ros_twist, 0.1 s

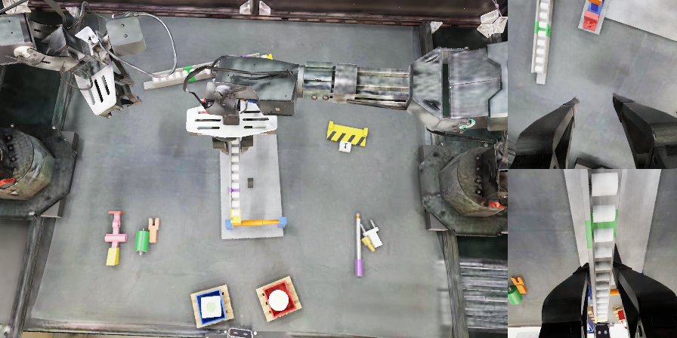R 34 25 118, -9 -1 -100, 5 -100 0, 21. L 119 214 173, 17 -37 -91, -90 -43 1, 35. Camera -209 -11 784, 29 0 -96, 3 -100 1

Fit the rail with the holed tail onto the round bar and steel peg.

right_twist: {linear: {x: 0.003, y: 0.000, z: -0.002}, angular: {x: -0.02, y: 0.00, z: 0.06}}
right_gripper: {position: 0.000}
left_twist: {linear: {x: 0.000, y: 0.000, z: 0.000}, angular: {x: 0.00, y: 0.00, z: 0.00}}
left_gripper: {position: 0.036}
